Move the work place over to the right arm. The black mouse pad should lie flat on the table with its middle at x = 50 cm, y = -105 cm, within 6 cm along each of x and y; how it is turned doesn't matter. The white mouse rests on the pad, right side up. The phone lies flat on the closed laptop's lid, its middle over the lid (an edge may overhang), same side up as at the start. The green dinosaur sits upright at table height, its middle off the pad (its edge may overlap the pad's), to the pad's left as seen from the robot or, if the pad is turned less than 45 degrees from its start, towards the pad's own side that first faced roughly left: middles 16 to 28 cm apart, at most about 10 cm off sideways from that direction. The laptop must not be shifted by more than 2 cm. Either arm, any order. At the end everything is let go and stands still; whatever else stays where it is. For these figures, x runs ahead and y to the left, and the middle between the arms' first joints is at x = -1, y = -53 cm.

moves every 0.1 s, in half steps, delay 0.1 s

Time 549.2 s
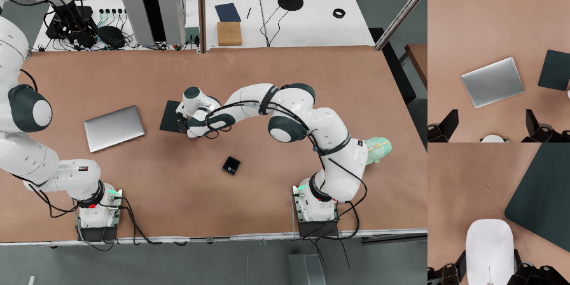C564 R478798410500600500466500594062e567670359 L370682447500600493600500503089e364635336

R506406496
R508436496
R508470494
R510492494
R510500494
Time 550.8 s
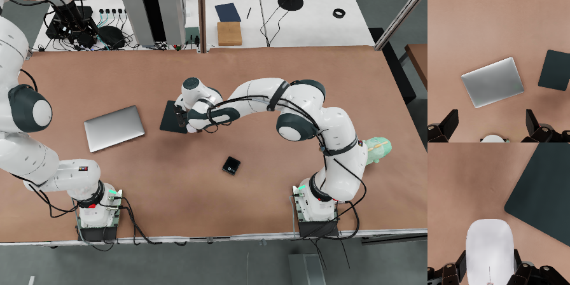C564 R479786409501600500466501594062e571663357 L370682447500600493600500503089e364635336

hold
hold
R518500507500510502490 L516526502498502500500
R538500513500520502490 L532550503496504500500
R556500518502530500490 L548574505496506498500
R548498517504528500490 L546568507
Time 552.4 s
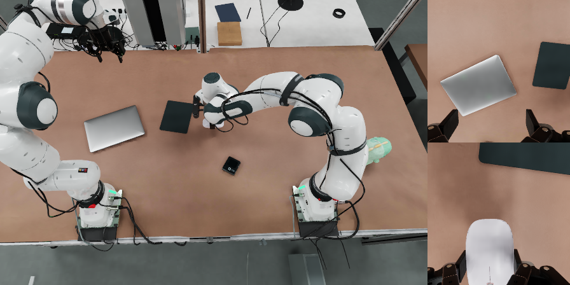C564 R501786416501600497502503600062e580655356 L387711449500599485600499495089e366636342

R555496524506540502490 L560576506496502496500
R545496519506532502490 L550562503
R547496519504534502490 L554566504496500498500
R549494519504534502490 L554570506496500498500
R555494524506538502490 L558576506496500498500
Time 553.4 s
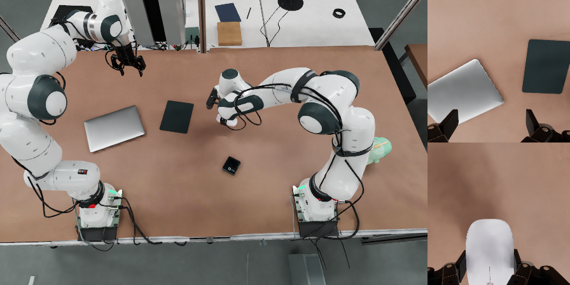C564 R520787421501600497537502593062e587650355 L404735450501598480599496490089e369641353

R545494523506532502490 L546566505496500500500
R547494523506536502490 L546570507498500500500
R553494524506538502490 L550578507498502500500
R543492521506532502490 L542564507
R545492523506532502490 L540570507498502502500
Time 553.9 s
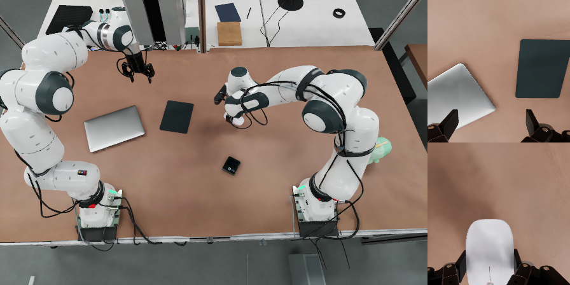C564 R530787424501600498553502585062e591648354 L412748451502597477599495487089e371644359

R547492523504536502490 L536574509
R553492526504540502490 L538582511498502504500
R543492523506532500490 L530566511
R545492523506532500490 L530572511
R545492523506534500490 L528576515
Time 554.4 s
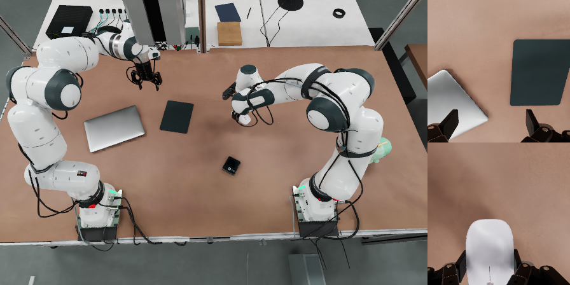C564 R540787427501600497567502574062e594646354 L418762450502596474599494486089e373649366

R553492526506538502490 L528584517500500502500
R543492525506532502490 L524568515
R545492525506532502490 L518574515
R547490525506534502490 L514578516
R553490528506538502490 L512588516
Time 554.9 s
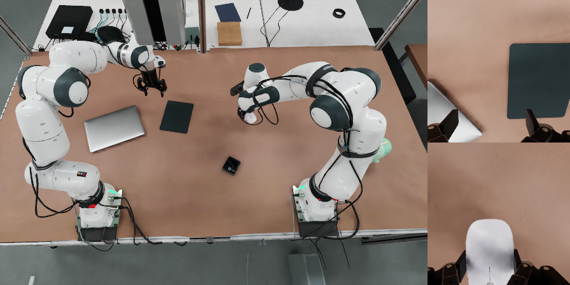C564 R549787430501600497579501561062e597645354 L421776450503596472599493485089e375654373

R543490523506532500490 L510570514
R549490525506536500490 L508546512
R551490527506538500490 L506520512
R553492528506538502490 L504502514504500506500
R539492525506530502490 L502494514504500506500
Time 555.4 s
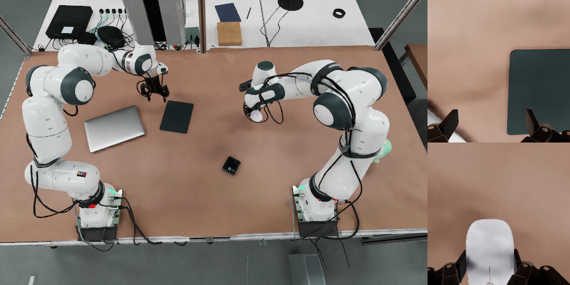C564 R559787433501600497589501545062e599644354 L423787450503596472599493485089e376659377

R535492523506528502490 L502496510
R527490521506526500490
R525490521506524500490 L496504498
R521490521506522500490 L494506496
R519490519506520502490 L496504496
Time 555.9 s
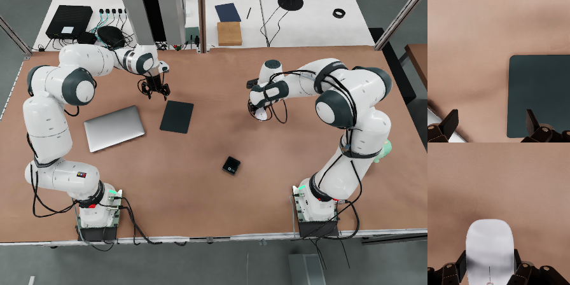C564 R566787435501600497594500533062e601643355 L423786452501597474599495485089e377659377

R519490519506518502490 L498502496
R519490519506518502490
R519490519506518500490
R513490518506516500490
R508490516506512500490
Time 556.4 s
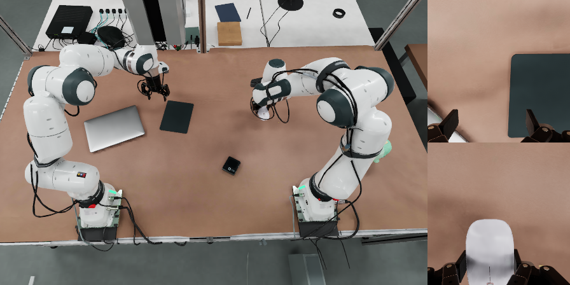C564 R570787436500600497597501526062e602643355 L423786452500596473599495485089e377660377

R504490516506510500490
R500490514506508500490
R500490514506508500490
R500490514506508500490
R500492512506506500490
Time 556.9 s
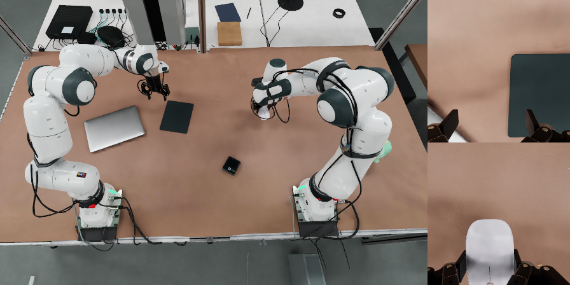C564 R570787436500600498597501523062e603643355 L423786452500596473599495485089e377660377

R500494508
R500496504
hold
hold
hold
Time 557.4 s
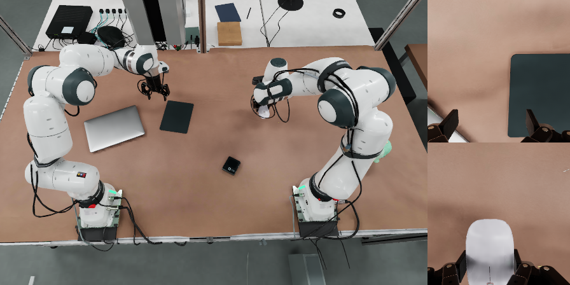C564 R570786438499600500598501521062e603642354 L423786452500596473599495485089e377660377

hold
R504500502
R504500502
hold
hold
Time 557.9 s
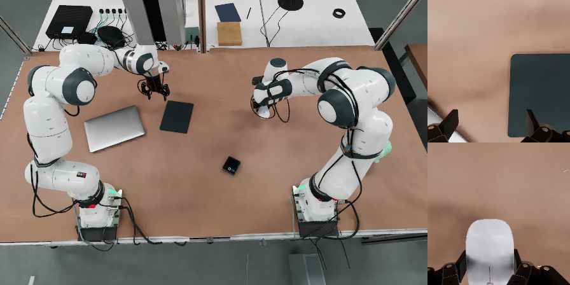C564 R570786438500600500598500521062e603642354 L423786452500596473599495485089e377660378

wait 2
L504530498
L508560496
L508566498
L518574503
L524568507
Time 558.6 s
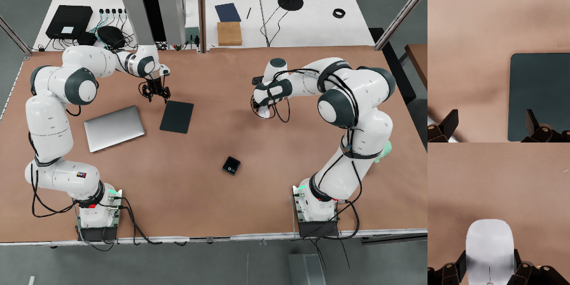C564 R570786438500600500598500521062e603642354 L423792450500596471599495484089e377662379

L526556511
L528544515506498500500
L526536517506498500500
L520528517506498500500
L516524516506498500500
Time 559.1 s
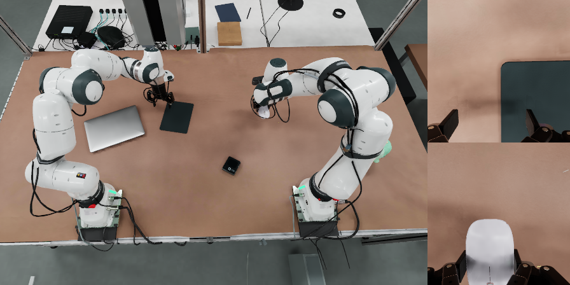C564 R570786438500600500598500521062e603642354 L428801450501596471599494484089e379668383

L512522516506498500500
L508516516506498500500
L506516514506498500500
L504516514506498500500
L504514514506498500500
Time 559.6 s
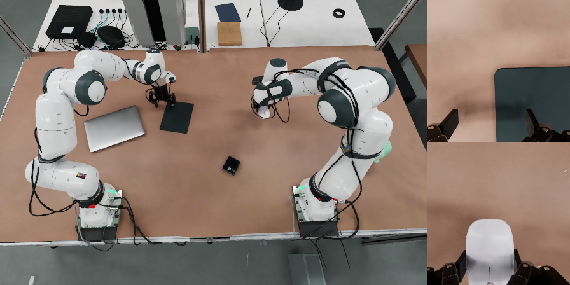C564 R570786438500600500598500521062e603642354 L429804450501596471598494484089e380670385

L504514512506498502500
L502514512506498502500
L502514512506498502500
L502514514506498500500
L500514514506496500500
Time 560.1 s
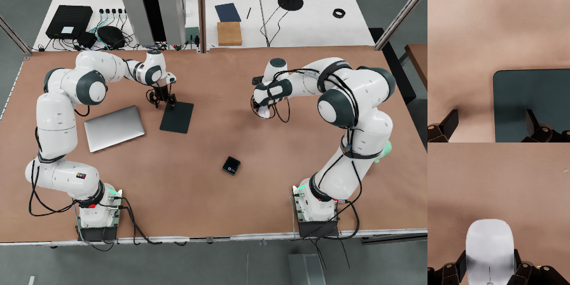C564 R570786438500600500598500521062e603642354 L430805450501596471598494484089e380670385

L500512514506496500500
L500512514506498500500
L500512512
L500512512
L498512512
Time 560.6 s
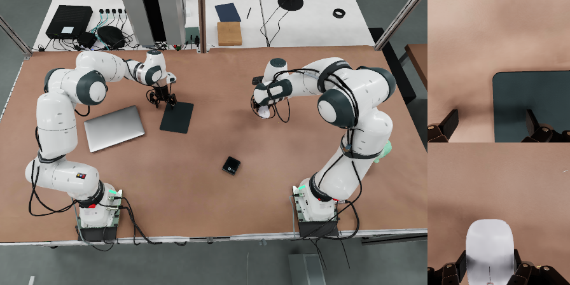C564 R570786438500600500598500521062e603642354 L430805451501596471599494484090e381671385

L498512510
L498512508
L498510506
L498510504
L498510504
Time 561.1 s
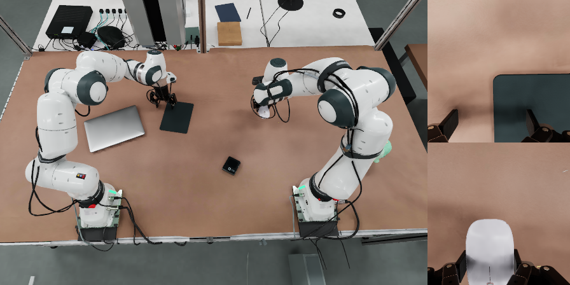C564 R571786438500600500598500521062e603642354 L430805451501596473599495485090e381671385

L498510504
L498510504
L498510504
L498510504
L498510504
L498510504
L498510504
L498500504
L498490504
L506488504
L516488502
L516488500
L512488500
L506490500
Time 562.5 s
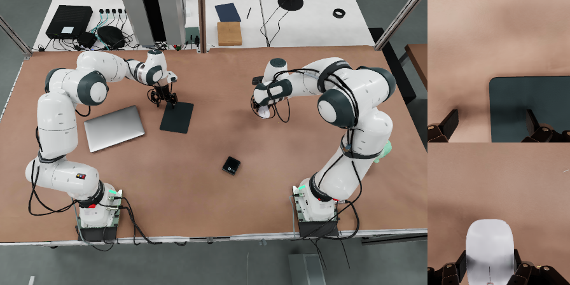C564 R570786438500600500598500521062e603642354 L432805452501597474599494484090e381671385

L500492500
L498494498
L498494496
L498494496
L506498496
L510500496
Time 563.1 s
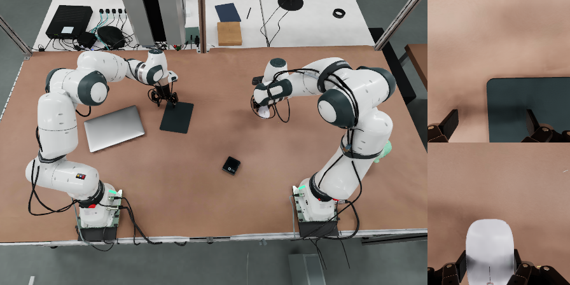C564 R570786438500600500598500521062e603642354 L432804453501597474599495485090e382671385

L514502498
L518504499
L520508501
L520510501
L514508500
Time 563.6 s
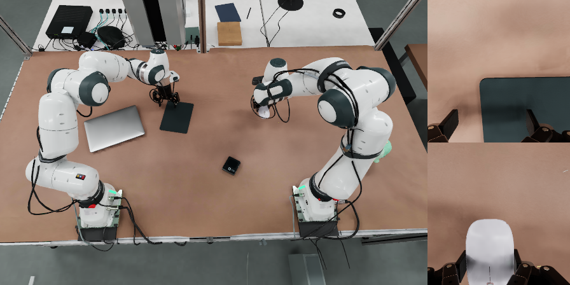C564 R570786438500600500598500521062e603642354 L435804452501597474599495484090e383671385

L508506500
L502504502
hold
hold
hold
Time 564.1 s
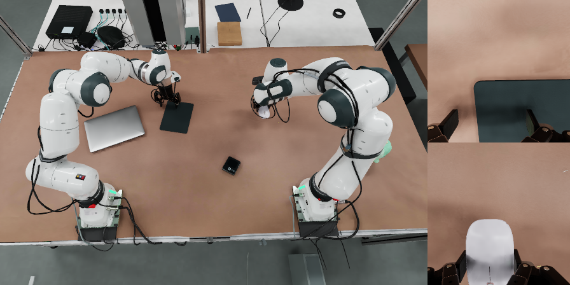C564 R570786438500600500598500521062e603642354 L436805453501597474599495485090e384672385

L506504500
L512508498
L518510499
L522510499
L528508499
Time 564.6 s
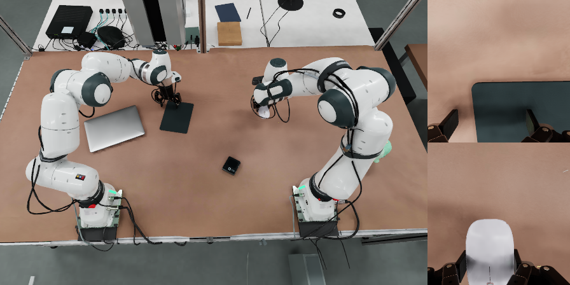C564 R570786438500600500598500521062e603642354 L437805453501596474599495485090e384673386

L530508499
L532508499
L534508499500504500500
L538508501500510500500
L540508503500514500500
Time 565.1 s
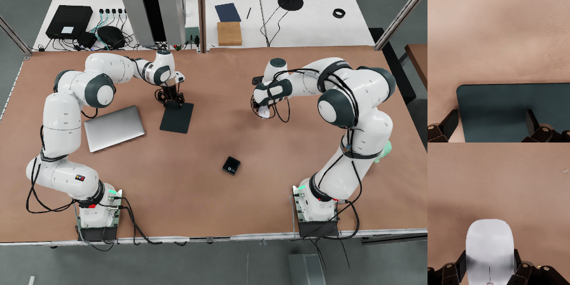C564 R570786438500600500598500521062e603642354 L442805453500596474599495484090e387675386

L542508503500518500500
L542508503500522498500
L544508503498524498500
L544508503498526496500
L546508503498526496500
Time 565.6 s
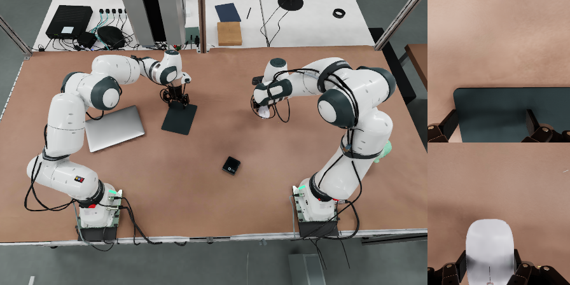C564 R570786438500600500598500521062e603642354 L448806453496596474597497475090e391678386

L546508501498526494500
L548508497498526494500
L548508495498528494500
L548508495500528496500
L548508495500528496500
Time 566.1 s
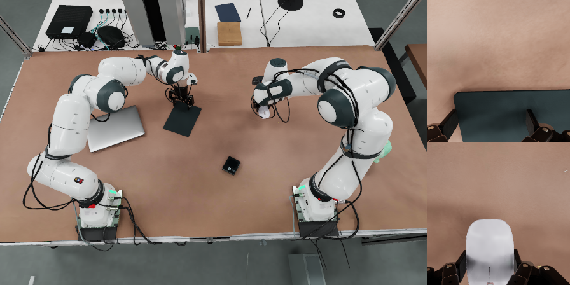C564 R570786438500600500598500521062e603642354 L456806452492596474592497462090e395683387

L548508493498528494500
L548508491498528494500
L546508491498528494500
L546508489498526496500
L548508487498526496500
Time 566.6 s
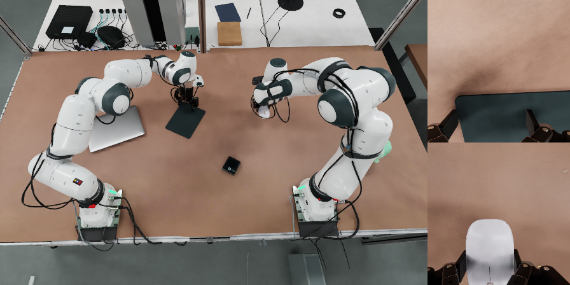C564 R570786438500600500598500521062e603642354 L462805451489596476587497451090e399686386

L548508485496528496500
L546508485496528494500
L546508485496528494500
L544508485498528494500
L544508483498528494500
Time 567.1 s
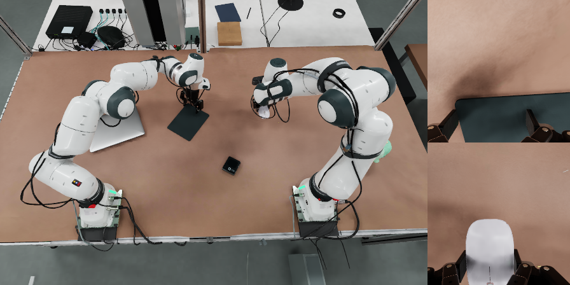C564 R570786438500600500598500521062e603642354 L469805449486596477579497439090e404690385

L545508481498526496500
L545508479496526496500
L545506479496528496500
L545508479496528494500
L543508477496528494500
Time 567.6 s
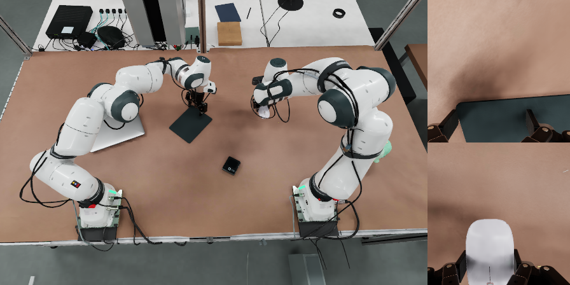C564 R570786438500600500598500521062e603642354 L475806446483596479572497430090e407692384

L541506477496528494500
L539506475496526496500
L539508475496526496500
L535498479498524496500
L531490483496522494500
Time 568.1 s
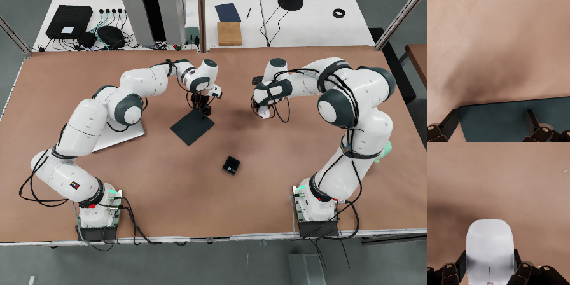C564 R570786438500600500598500521062e603642354 L481806442480596481562497422090e410693382

L513452482496508494500
L496412484496494496500
L475408477498478496500
L461412465496462496500
L448436446496452496500
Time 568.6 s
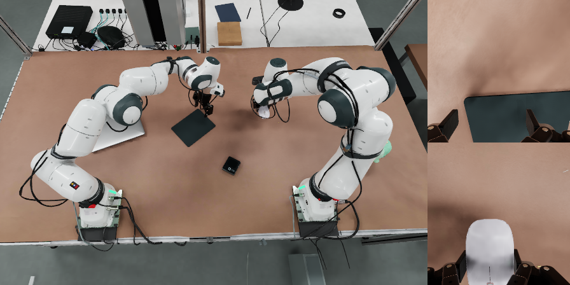C564 R570786438500600500598500521062e603642354 L483798441481596482564498423090e410690380

L438460436494448496500
L440478432496448494500
L440484430498448494500
L442486430498446494500
L442482432500446494500
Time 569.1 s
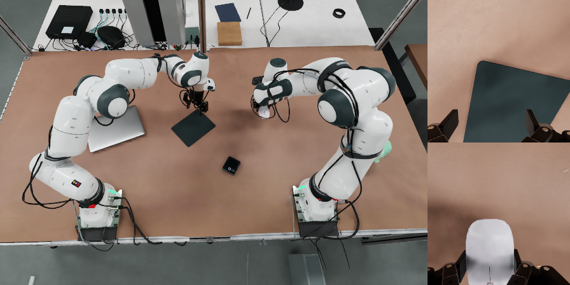C564 R570786438500600500598500521062e603642354 L473792434489596475587497450090e401674378

L442478434500446494500
L440476434500446496500
L438476436502444496500
L438478438502444496500
L436480438504444496500
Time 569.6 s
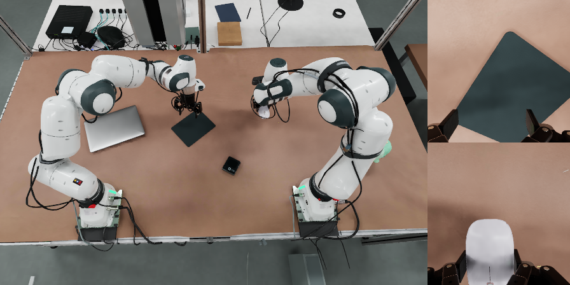C564 R570786438500600500598500521062e603642354 L466791427497596472598497479090e394664374

L434480440504444496500
L432480440504444496500
L432478442504444498500
L432478442504444498500
L432478444504444498500
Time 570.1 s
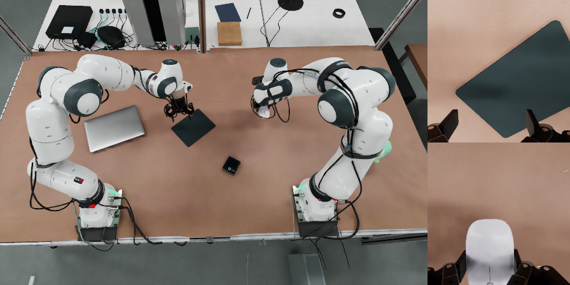C564 R570786438500600500598500521062e603642354 L457789419508596473599496516090e387653366

L434480446506448498500
L437482452506452498500
L443484458506458498500
L455486469506472500500
L459488473506476500500
